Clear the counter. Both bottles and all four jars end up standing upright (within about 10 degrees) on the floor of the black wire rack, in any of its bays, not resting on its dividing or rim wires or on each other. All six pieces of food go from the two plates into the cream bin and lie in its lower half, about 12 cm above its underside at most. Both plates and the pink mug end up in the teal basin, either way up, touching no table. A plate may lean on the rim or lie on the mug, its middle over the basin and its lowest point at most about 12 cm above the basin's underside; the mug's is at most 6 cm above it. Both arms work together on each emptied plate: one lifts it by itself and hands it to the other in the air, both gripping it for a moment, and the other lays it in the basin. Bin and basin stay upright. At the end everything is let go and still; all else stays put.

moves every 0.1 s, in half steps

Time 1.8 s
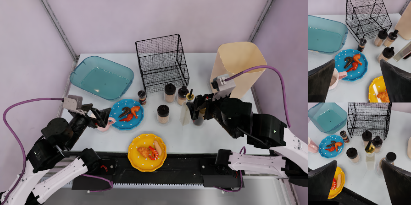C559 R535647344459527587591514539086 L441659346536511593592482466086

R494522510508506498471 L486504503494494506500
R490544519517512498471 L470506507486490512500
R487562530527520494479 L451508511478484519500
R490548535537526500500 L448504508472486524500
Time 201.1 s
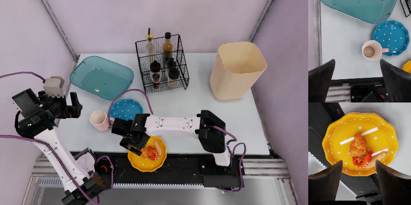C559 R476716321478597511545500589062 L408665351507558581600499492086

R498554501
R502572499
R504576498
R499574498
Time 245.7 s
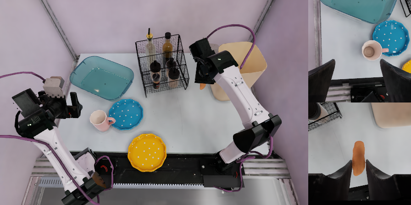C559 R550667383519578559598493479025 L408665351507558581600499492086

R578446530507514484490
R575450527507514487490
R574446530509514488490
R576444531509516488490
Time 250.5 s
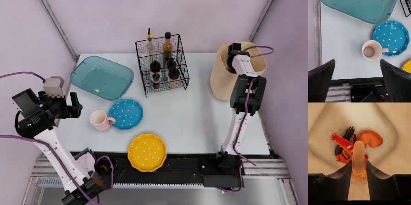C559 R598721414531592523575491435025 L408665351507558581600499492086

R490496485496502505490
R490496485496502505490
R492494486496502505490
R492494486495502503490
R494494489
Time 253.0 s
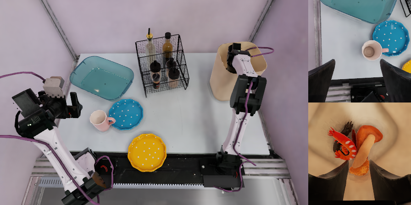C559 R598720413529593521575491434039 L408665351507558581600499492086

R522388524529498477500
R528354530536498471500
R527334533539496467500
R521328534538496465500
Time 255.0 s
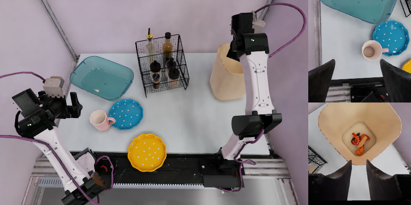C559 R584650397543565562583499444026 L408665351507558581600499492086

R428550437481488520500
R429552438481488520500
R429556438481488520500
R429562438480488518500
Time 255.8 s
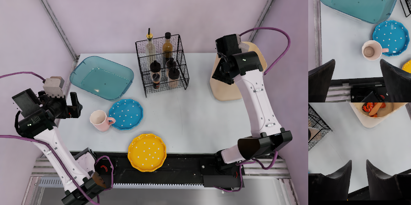C559 R565662377524578559589507454026 L408665351507558581600499492086

R433566441478488519500
R432566444480488518500
R433566445480490518500
R434570443478490519500
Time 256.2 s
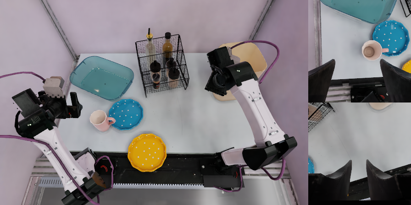C559 R556670368514583554591511460026 L408665351507558581600499492086

R435568444481490520500
R434568447481490520500
R433566448484490520500
R433564453484490520500
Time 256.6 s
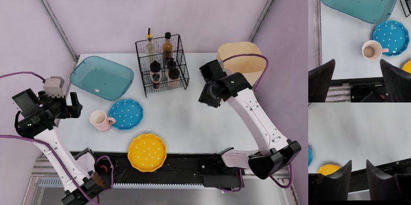C559 R548679358504588548592515464026 L408665351507558581600499492086

R433566453484490520500
R433564453484490520500
R432566451482490521500
R432564451482490521500
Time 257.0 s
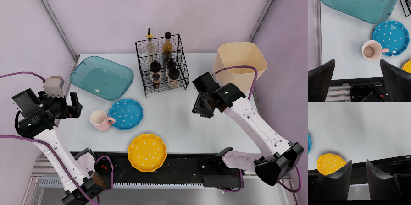C559 R540687349494590542593521469026 L408665351507558581600499492086

R432564451481492520500
R433564448481490520500
R432564446481490520500
R433566445481492520500
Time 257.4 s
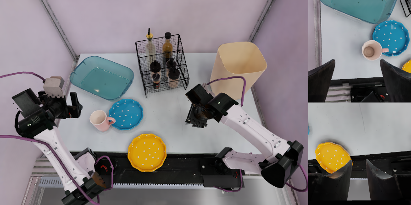C559 R532696341484592535592527472026 L408665351507558581600499492086

R433564445483492519500
R433562445481492520500
R435562444481492520500
R435562444482492521500
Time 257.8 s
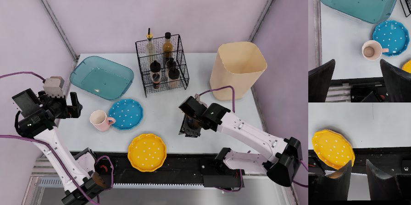C559 R525705332475593528591532475026 L408665351507558581600499492086

R436560442482490521500
R436558442482490521500
R450540459485494515500
R452536463487496514500
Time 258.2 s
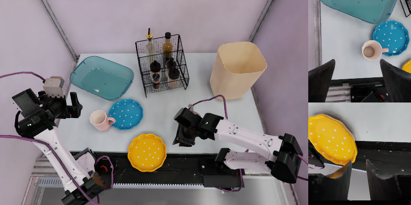C559 R518712324466592521590539478026 L408665351507558581600499492086

R456534465486496512500
R460542460485494510500
R471538468487494505500
R476536472489496504500
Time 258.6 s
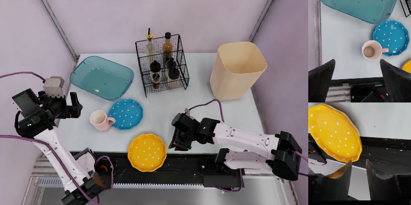C559 R513715320460590517587544479026 L408665351507558581600499492086

R477532474489496504500
R481534474489496501500
R484532475488496500500
R485532476490496499500
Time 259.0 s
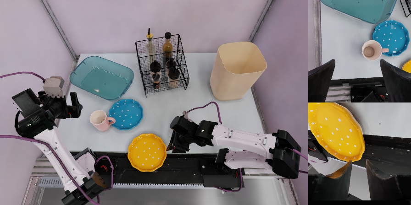C559 R510717318456589515586546479026 L408665351507558581600499492086

R486532475490496499500
R489534476490494499500
R493530479489496497500
R495528482491496496500
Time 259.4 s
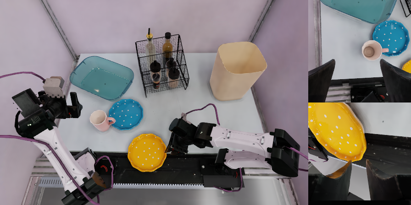C559 R509718316454588514585548479026 L408665351507558581600499492086

R498524485491496496500
R501524486493496495500
R502524487492496493500
R502524487493496492500
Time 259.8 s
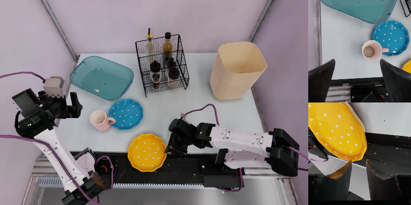C559 R508719316454588512586547479026 L408665351507558581600499492086

R502520487494498494500
R502514492
R502504495
hold
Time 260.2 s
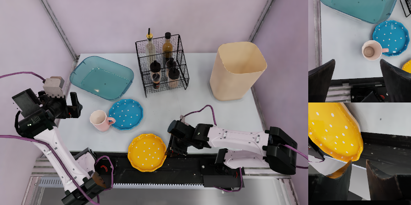C559 R509722314456589510587545479026 L408665351507558581600499492086

hold
hold
R495514503
R489530509
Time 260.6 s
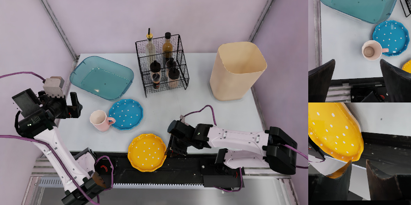C559 R508722315456589510587545478026 L408665351507558581600499492086

R485544510499498498500
R482548512
R478542514
R475536516504496507500
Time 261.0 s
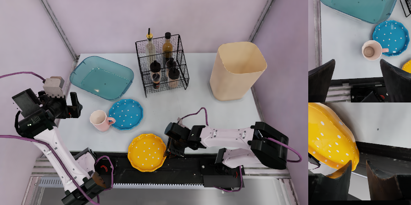C559 R507730315459591508588542478026 L408665351507558581600499492086

R480522513504496507500
R486508512506496506500
R491496512506498506500
R496496509505498504500
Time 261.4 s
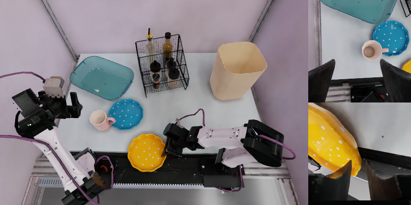C559 R505732315456590508587544478026 L408665351507558581600499492086

R499498507
R502500508
R502500508 L516506500498510505460
R501500506 L530510501495520512460
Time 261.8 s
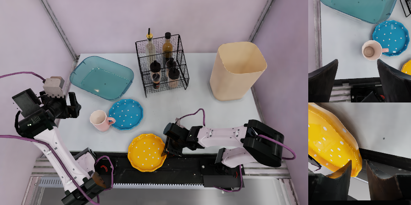C559 R505732316456589509587545479026 L409665351508558581600500490061

R502500504502498499474 L547516499493532520460
R500500500500500500474 L552524499491536525478
R500500500500500500484 L549528498490536528483
R498498501500502500494 L543530499492536532493
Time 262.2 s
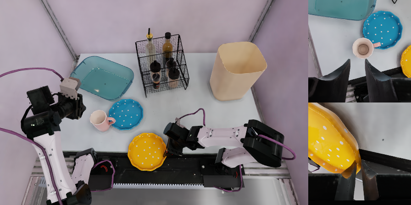C559 R505733316456589509587545481007 L420668350522562575594508467026

R500498500498502501494 L539528501493534533500
R500498500498502501494 L538528502496534534500
R498468501 L539524504498534533500
R498440501 L538524507498532533500
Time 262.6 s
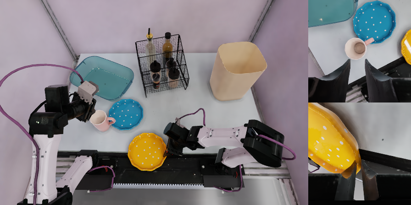C559 R506732316457590509588544480007 L430671349530568567582518445026

R502420520 L539526508499532535500
R493404541502504504494 L543528511499534535500
R481404565504504511494 L543532511499532535500
R473408575506502515494 L544528510501532536500
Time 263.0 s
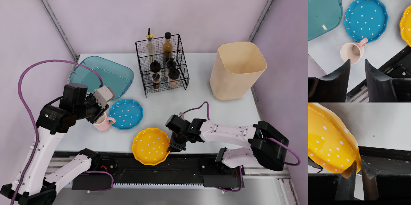C559 R510725322464593510589537474007 L439675348534575557563527428026

R474416576505498518494 L549528510504532537500
R475424575504496516494 L550528509506534536500
R474430574504494516494 L552528508507532537500
R474430574504494516494 L552528508509532536500
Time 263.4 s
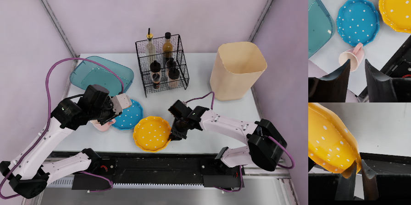C559 R511719334465593512588537470007 L450680347534581549541534415026

R474430576504492516494 L558526507510532538500
R473428579505492518494 L558524507511532537500
R474430581505492518494 L560522506513534536500
R475432578505494518494 L563518506514534533500
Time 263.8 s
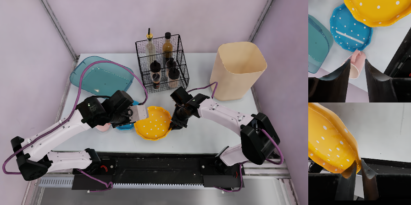C559 R512714346465593513587537467007 L461688345526588541515538409026

R475432578505494518494 L565510505517534532500
R475434575505492518494 L567506506518534529500
R474442556505492518494 L549498510516524521500
R473444547505492518494 L540496510517520518500
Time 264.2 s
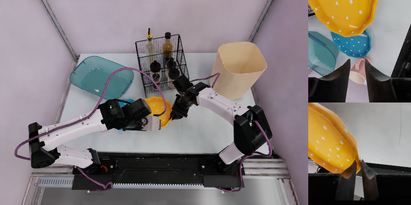C559 R513710357466593514586537465007 L470692344520590539493541409026

R472446536503490519494 L535492510516518516500
R472446536503490519494 L537494509516520516500
R471448539506492519494 L536496507513518516500
R471452530506492519494 L521492509512512509500
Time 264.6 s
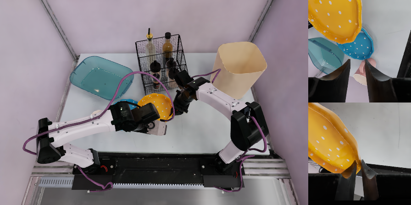C559 R514709361466593513586537465007 L476694343517590540481542411026

R468454517506492519494 L516488509511510508500
R467456511505492518494 L515488510511510508500
R466456509505492518494 L518490508511510508500
R466456509506492519494 L518492508512510509500
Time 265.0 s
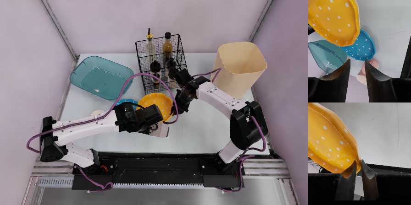C559 R514709362466593513586536465007 L478694343516590540476543413026

R466456512506492519494 L517492506512510509500
R467460511506494519494 L518490508511510508500
R474470507504494516494 L512488509510506506500
R483486502503496510494 L506486511509504504500
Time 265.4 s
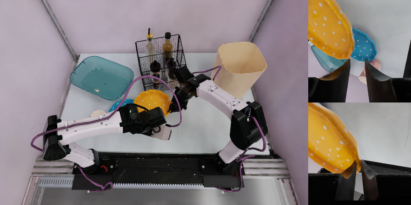C559 R511704363459590513585543468007 L480695343515590540472543414026

R492494502 L503484510508502502500
R496496505 L503484510508502502500
R496498505 L501486511508502502500
R497498504 L500488509508502502500
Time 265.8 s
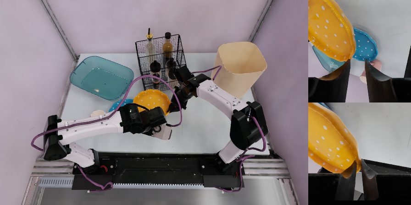C559 R510704363458590513584544469007 L480695343515590541471544415026

L499490507508502502500
L498492505
L499494503
hold
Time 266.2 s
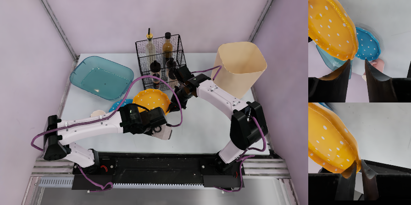C559 R510703363457589514584545469007 L481693344515589544470546416026

hold
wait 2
L501516506496502502500
L504528511496506502500
L506528511496506502500
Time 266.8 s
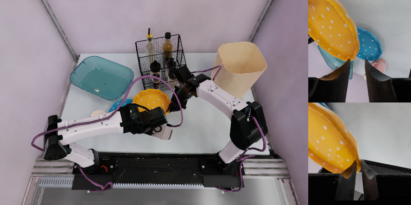C559 R510703363457589514584545469007 L481693345515588544468547418026

L507538512495506503500
L504542511493506504500
L504544511492506502500
L502540508492504502500
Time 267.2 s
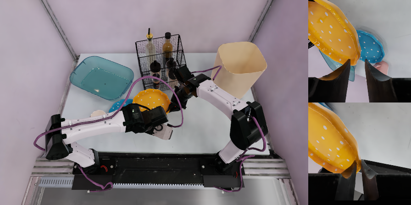C559 R510703363457589514584545469007 L482696346515589544466546418026

L503536505494504501500
L505534504494504501500
L503538505492504502500
L501538506492504502500
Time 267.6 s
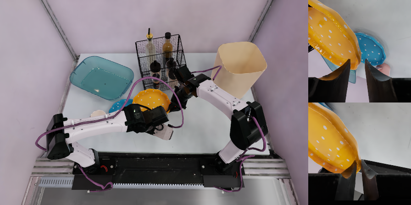C559 R510703363457589514584545469007 L483699348515589543463546419026

L499536507492504502500
L499530503493502499500
L498526501493502499500
L497522499493500499500
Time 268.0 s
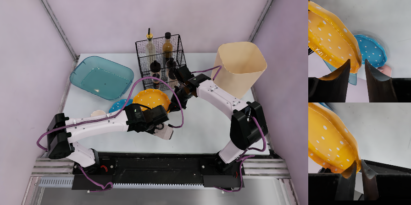C559 R510703363457589514584545469007 L484700349516589542462545419026

L496522497494500501500
L494522497494500501500
L494522497494500501500
L495518498
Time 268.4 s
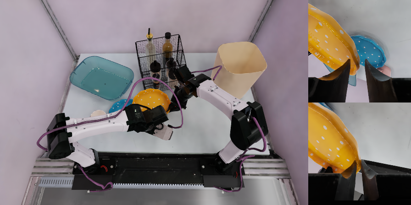C559 R510703363457589514584545469007 L483702348516590541462544419026

L497510499
L502504499
hold
L499502498500500500474
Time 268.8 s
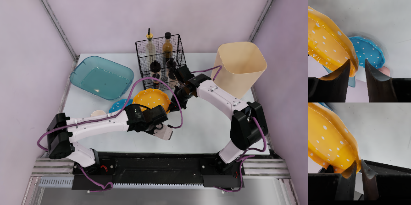C559 R510703363458589514584545469007 L483703349516590540462543418021

L499500498500500500474
L497500499498500501484
L495502496499502503490
L495500496499502503490
L495500496500502504490
L495500496
L495500496
L495502498
L495502498
hold
R500502500498500501520
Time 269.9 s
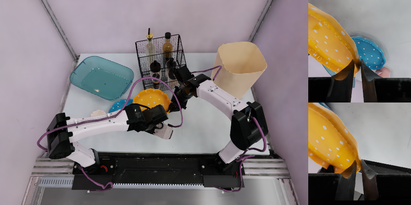C559 R510703363458589514584545470008 L483703349517590540464544418010

R500500500500500500520
R500502500500500500517
R504506503 L509494504502500495492
R508512498496502493500 L516486512506498490492
